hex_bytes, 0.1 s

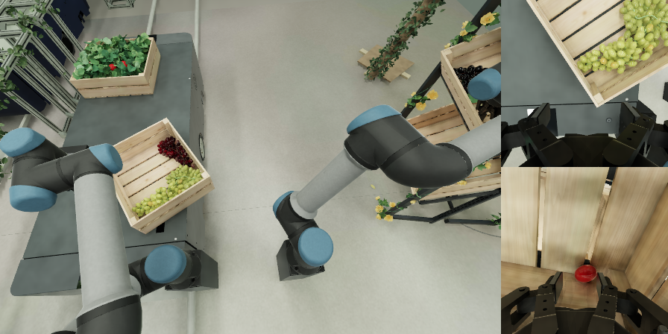R 839 669 543, 30 95 -10, 7 -13 -99, 42. L -538 708 307, 2 100 0, 100 -2 8, 85. Camera 1027, -2 87 48, 100 2 0

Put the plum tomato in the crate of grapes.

80380681980080080081B800800800800800800004
